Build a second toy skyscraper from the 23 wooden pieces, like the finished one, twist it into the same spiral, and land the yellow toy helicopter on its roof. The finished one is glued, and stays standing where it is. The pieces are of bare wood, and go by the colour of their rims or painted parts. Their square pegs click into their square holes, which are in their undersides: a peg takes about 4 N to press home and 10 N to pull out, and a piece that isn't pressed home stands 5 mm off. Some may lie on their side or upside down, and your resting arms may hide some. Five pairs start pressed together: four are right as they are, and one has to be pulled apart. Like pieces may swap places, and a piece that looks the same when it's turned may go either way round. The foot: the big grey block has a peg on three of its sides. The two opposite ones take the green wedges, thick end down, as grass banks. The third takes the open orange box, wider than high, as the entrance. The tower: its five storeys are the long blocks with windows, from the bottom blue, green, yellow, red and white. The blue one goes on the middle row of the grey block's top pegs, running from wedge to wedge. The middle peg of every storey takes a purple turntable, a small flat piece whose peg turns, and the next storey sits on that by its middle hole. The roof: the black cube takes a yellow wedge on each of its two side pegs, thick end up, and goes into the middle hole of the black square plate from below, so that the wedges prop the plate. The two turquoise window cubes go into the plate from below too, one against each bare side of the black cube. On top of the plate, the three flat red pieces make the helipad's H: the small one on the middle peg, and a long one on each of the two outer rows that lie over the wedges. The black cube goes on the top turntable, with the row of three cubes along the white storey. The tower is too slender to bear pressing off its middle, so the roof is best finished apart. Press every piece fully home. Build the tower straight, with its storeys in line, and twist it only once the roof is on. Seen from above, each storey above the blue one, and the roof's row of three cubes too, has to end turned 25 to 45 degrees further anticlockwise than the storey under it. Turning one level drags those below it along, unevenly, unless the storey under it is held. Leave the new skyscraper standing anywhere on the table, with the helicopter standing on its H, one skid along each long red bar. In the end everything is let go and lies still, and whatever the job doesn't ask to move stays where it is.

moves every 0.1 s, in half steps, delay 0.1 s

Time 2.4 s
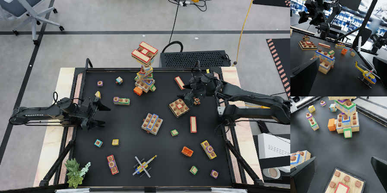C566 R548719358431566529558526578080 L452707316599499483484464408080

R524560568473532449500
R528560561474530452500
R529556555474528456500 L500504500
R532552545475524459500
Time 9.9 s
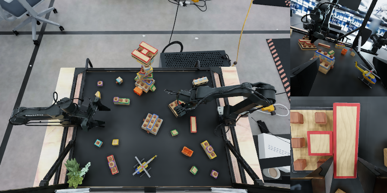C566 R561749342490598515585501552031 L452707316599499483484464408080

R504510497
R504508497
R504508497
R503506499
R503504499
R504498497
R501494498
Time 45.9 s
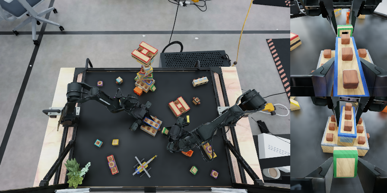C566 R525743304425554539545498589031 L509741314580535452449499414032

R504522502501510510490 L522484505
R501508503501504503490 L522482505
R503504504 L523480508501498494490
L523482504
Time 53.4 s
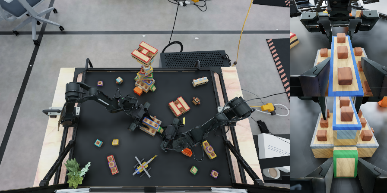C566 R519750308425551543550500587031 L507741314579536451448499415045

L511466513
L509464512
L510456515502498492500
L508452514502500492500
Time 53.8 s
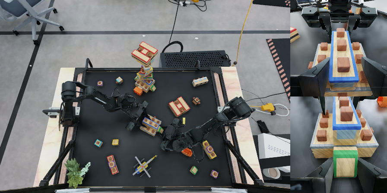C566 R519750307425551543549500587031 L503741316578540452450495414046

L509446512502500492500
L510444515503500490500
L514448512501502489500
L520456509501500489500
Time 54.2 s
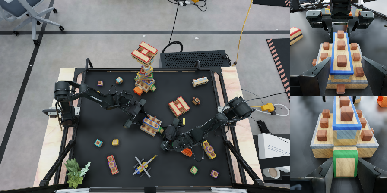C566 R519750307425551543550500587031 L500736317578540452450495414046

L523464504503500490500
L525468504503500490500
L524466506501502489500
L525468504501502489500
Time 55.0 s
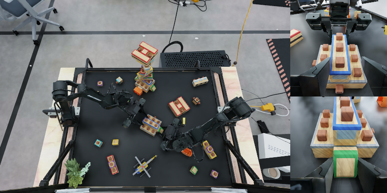C566 R519750307425551543550500587031 L500736317578540452449495414046

L527468508501500489500
L527468505501500489500
L524470506503500490500
L526470507503498490500
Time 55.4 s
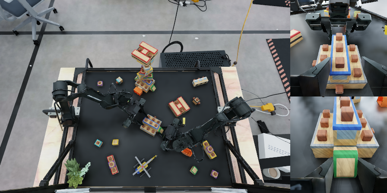C566 R519750307425551543550500587031 L500736317578540451449495414046

L524470506503500490500
L526468507500500491500
L526470507501500489500
L527468505501500489500
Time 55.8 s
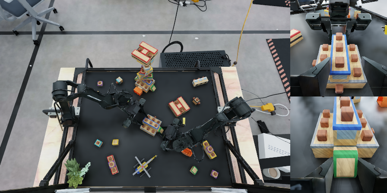C566 R519750307425551543550500587031 L500736317578540451449495414046

L524470506503500490500
L526470507502500492500
L526468507503500490500
L526468507501498489500
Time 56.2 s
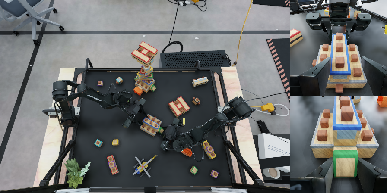C566 R519750307425551543550500587031 L500736317578540451449495414046

L524470506503500490500
L524470506503500490500
L527464513502496492500
L525458525503490495500
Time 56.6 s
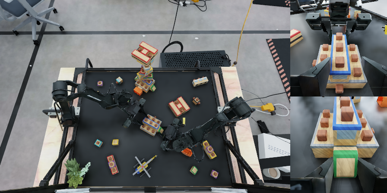C566 R519750307425551543550500587031 L500736317578540452449495414046

L524444547502480496500
L518436567501468503500
L509426584503460506500
L495422593502454508500
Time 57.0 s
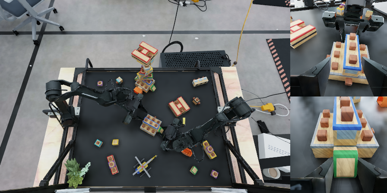C566 R519750307425551543550500587031 L498731328582547468467492406046

L479416600502448508500
L462414602504444509500
L445412600506444510500
L433414593504444509500
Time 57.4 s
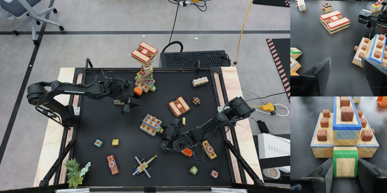C566 R519750308425551543550500587031 L487721346581559500505493400046

L424414584506446506500
L421420571507450504500
L422428560507456504500
L433434548506464501500
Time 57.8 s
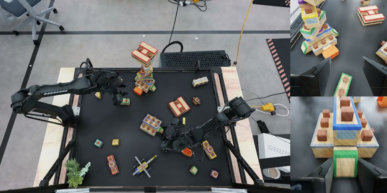C566 R519750308425551543550500587031 L469713359569567527539498408046

L451442532505472498500
L475448521507484495500
L497454514507494492500
L509458509505498491500
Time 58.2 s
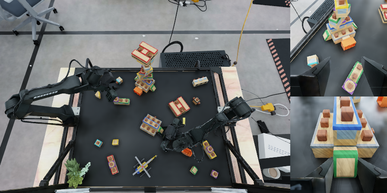C566 R519750308425551543550500587031 L460711363562569537550500414046

L512458507505500491500
L512458507505500491500
L514458508506500489500
L514460508506500489500
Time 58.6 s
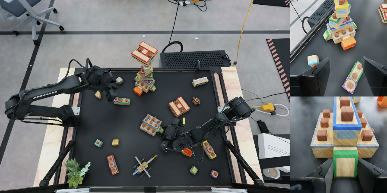C566 R519750308425551543550500587031 L460711362563569536550500413046

L513458509506498489500
L511458508505498491500
L512460507505500491500
L512460507505500491500
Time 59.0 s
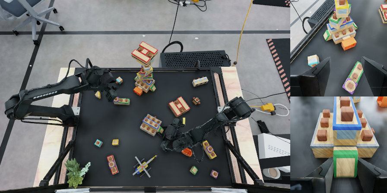C566 R520750308425551543550500587031 L460711362562569536550500414046

L514458508505500491500
L514458508506500489500
L512460507505500491500
L512460507505500491500
L514458508503500490500
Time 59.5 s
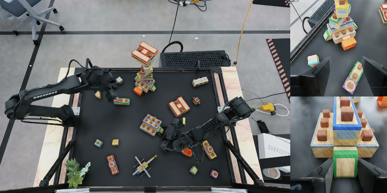C566 R520750308425551543550500587031 L460711362562569536550500414046

L500500500500500500500
hold
L507482504
L516458509504500489500
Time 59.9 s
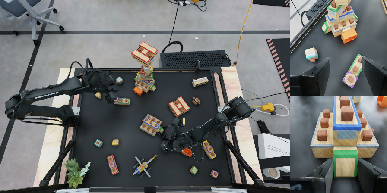C566 R520750308425551543550500587031 L458716361559573535550500413046

L514458508503500490500
L514460508505500491500
L516460509505500491500
L515460510506500489500
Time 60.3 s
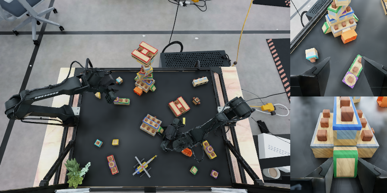C566 R520750308425551543550500587031 L458716361560573534550500413046

L514460508506500489500
L513460509505498491500
L513460509505500491500
L516458509505500491500
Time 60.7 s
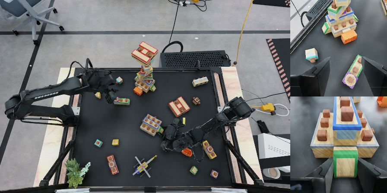C566 R520750308425551543550500587031 L458716361560572535550500414046

L514460508505500491500
L514460508505500491500
L513462509505500491500
L515460510506500489500
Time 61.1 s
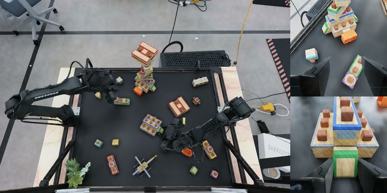C566 R520750308425551543550500587031 L458716361559573534550500414046

L514462508505500491500
L514462508505500491500
L514460508505500491500
L514458508505500491500
L516460509505500491500
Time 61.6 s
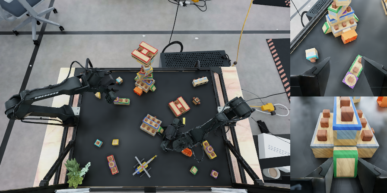C566 R520750308425551543550500587031 L458716361559573534550500414046

L516460509506500489500
L513460509505500491500
L511462508505500491500
L514460508505500491500
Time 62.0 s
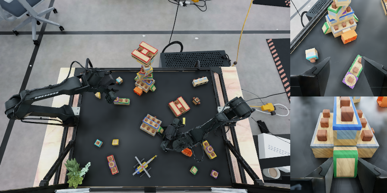C566 R520750308425551543550500587031 L458716361559573535550500414046

L514460508505500491500
L514462508505500491500
L516460509506500489500
L515460510505500491500
L514462508505500491500
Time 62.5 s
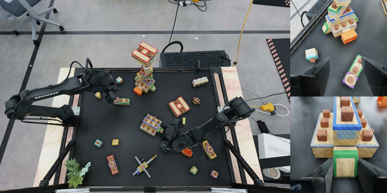C566 R520750308425551543550500587031 L458716361559573535550500414046

L513462509505498491500
L514462508505500491500
L516458509506500489500
L516460509505500491500
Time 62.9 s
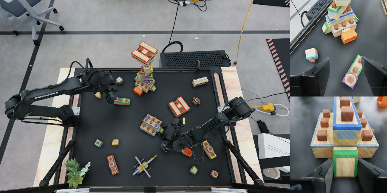C566 R520750308425551543550500587031 L458716361559573535550500414046

L514462508505500491500
L513462509505500491500
L514460508505500491500
L514458508505500491500
L515460510505500491500
L517460507506500489500
L516458509506500489500
L513462509505500491500
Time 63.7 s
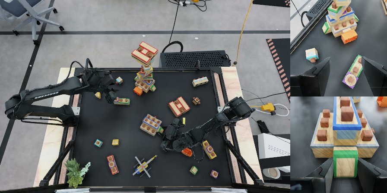C566 R520750308425551543550500587031 L458716361560572534550500413046

L515458510506500489500
L516460509505500491500
L517460507503500490500
L513460509505498491500
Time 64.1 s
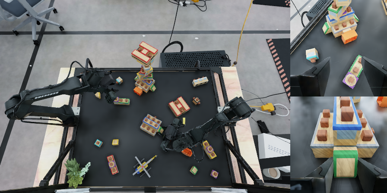C566 R520750308425551543550500587031 L458716361559573535550500414046

L512462507505500491500
L515460510506500489500
L514462508505500491500
L516460509505500491500
L516460509505500491500
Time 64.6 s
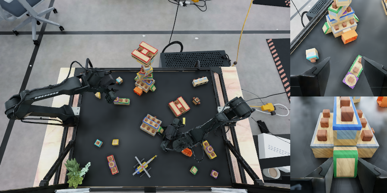C566 R520750308425551543550500587031 L458716361559573534550500413046

L513460509505500491500
L513460509506498489500
L513460509506498489500
L515460510505500491500
L516458509505500491500
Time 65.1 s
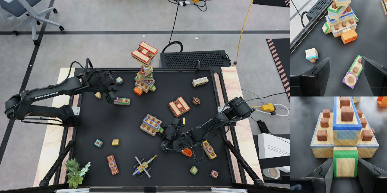C566 R520750308425551543550500587031 L458716361559572535550500414046

L515460506505500491500
L514462508505500491500
L513460509505500491500
L513462509505500491500
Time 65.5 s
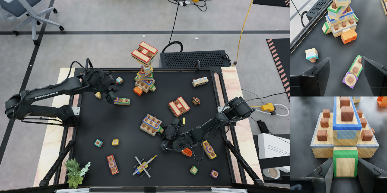C566 R520750308425551543550500587031 L458716361559573535551500414046

L516458509506500489500
L516460509506500489500
L516460509505500491500
L515460506505500491500
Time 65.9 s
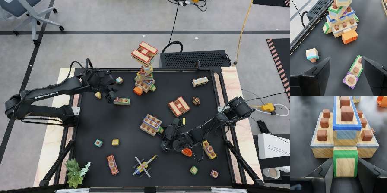C566 R520750308425551543550500587031 L458716361559572535550500414046

L514460508503500490500
L514460508504500489500
L513462509505500491500
L514462508505500491500
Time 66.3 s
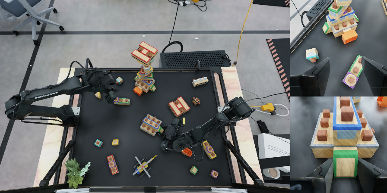C566 R520750308425551543550500587031 L458716361560572535550500414046

L516458509505500491500
L516460509505500491500
L514458508506500489500
L513460509506500489500
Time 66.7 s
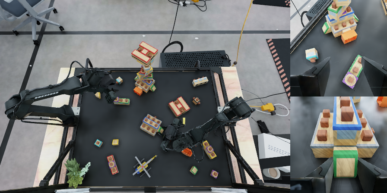C566 R520750308425551543550500587031 L458716361560573534550500414046

L516460509505500491500
L514460508505500491500
L514462508505500491500
L513462509505500491500
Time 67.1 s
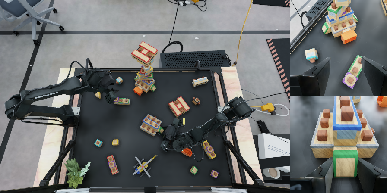C566 R520750308425551543550500587031 L458716361560572534550500413046

L514460508505500491500
L515460510505498491500
L516460509505500491500
L514462508505500491500
L514460508506500489500
L514460508506500489500
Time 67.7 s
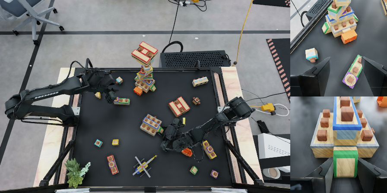C566 R520750308425551543550500587031 L458716361560573534550500413046

L514460508505500491500
L515460510505500491500
L513460509505498491500
L514462508505500491500
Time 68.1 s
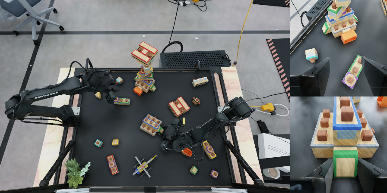C566 R520750308425551543550500587031 L458715361560572534550500414046

L514464508505500491500
L514460508505500491500
L513462509505500491500
L516456509506500489500
L514460508505500491500
L514460508505500491500
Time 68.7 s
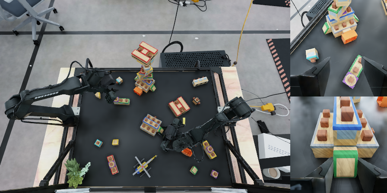C566 R520750308425551543550500587031 L458716361560573534550500413046

L515462510505498491500
L516460509505500491500
L514460508505500491500
L514460508506500489500
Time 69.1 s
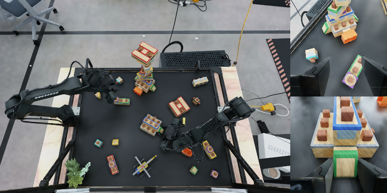C566 R520750308425551543550500587031 L458715361559573535550500413046

L515460510504498489500
L515460510503500490500
L514460508505500491500
L516458509506500489500
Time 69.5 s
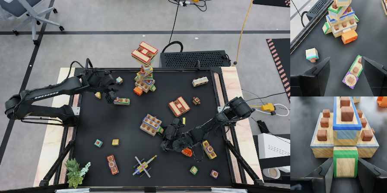C566 R520750308425551543550500587031 L458716361560573534550499414046

L515460506505500491500
L513458509505500491500
L513460509505500491500
L516460509506500489500
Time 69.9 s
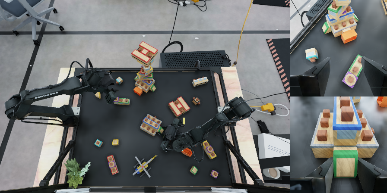C566 R520750308425551543550500587031 L458716361559573535551500414046

L517460507506500489500
L514460508505500491500
L513460509505500491500
L514460508505500491500
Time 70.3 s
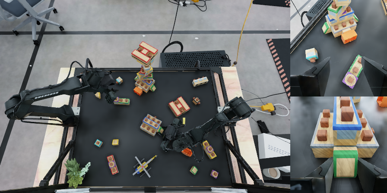C566 R520750308425551543550500587031 L458716361559573535550500414046

L514460508505500491500
L514460508505500491500
L516460509506500489500
L516462509505500491500
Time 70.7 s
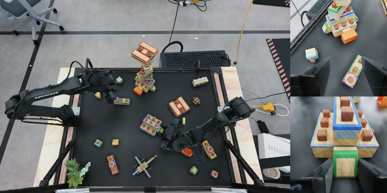C566 R520750308425551543550500587031 L458716361559573535550500414046

L513462509505500491500
L514460508505500491500
L514460508505500491500
L513460509505500491500
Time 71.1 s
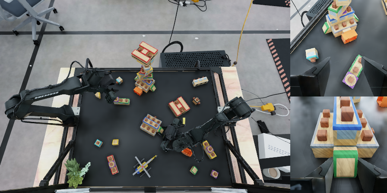C566 R520750308425551543550500587031 L458716361559573534550500413046

L516458509506500489500
L516460509506500489500
L514460508505500491500
L513458509505500491500
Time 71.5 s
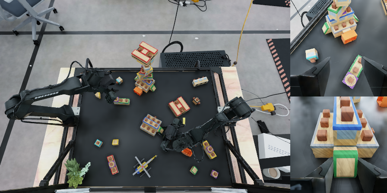C566 R520750308425551543550500587031 L458716361560572535550500413046

L516460509505498491500
R498496499499500502516 L516458509506500489500
R500498500500500500516 L517460507506500489500
R500500500500500500514 L514462508503500490500
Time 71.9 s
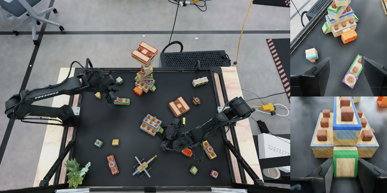C566 R519750308425550543550500587044 L458716361559572535550500414046

L514462508505500491500
L516460509505500491500
L516460509505500491500
L514460508505500491500
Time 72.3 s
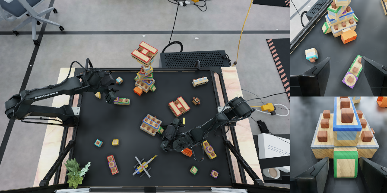C566 R519750308425550543550501587045 L458716361560573534550500413046

R502490501 L514460508506500489500
R502476501 L516458509506500489500
R502434501 L513460509505500491500
R503398499 L516458509505500491500
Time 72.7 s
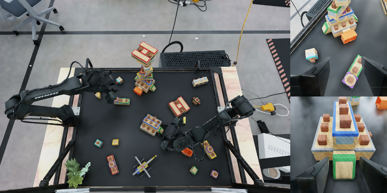C566 R520744308425550543550501587045 L458716361560573534550500413046

R502380501 L516462509505500491500
R502382501 L515458510506500489500
R501428498 L514460508505500491500
R500476500 L514460508505500491500
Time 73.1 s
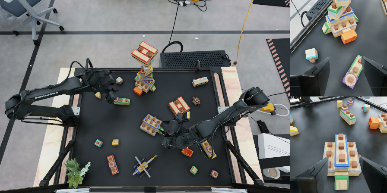C566 R520723308425550543550500587045 L458716361559573535550500414046

L516460509505500491500
L516460509506500489500
L513462509505500491500
L513462509505500491500
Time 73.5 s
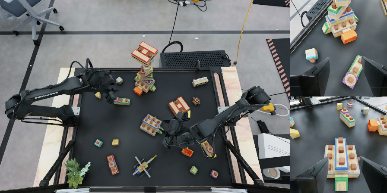C566 R520723308425550543550500587045 L458716361559573535550500413046

L514460508503500490500
L516458509504498489500
L517458507506500489500
L516462509505500491500
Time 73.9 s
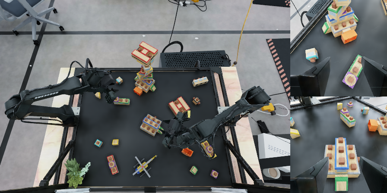C566 R520723308425550543550500587045 L458716361560572534550500414046

L515458510505500491500
L514462508505500491500
L514460508505500491500
L514462508505500491500
